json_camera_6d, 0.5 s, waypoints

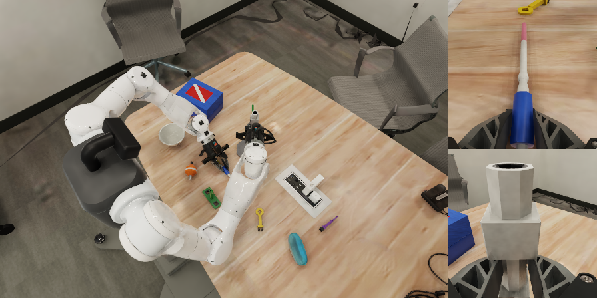R 125 -102 1140, 6 -63 78, 100 5 -3, 22. L 4 99 1260, 49 85 19, -79 53 -32, 18. Camera 1146, 0 -51 -86
{"right": {"position": [0.125, -0.102, 1.140], "rotation": [0.018, -0.776, -0.630, 0.998, 0.052, -0.035], "gripper": 0.022}, "left": {"position": [0.004, 0.099, 1.260], "rotation": [0.370, -0.009, -0.929, -0.788, 0.526, -0.319], "gripper": 0.018}}

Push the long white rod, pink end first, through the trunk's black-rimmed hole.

{"right": {"position": [0.125, -0.102, 1.140], "rotation": [0.020, -0.777, -0.630, 0.998, 0.053, -0.034], "gripper": 0.000}, "left": {"position": [0.005, 0.086, 1.241], "rotation": [0.367, -0.010, -0.930, -0.787, 0.529, -0.317], "gripper": 0.000}}
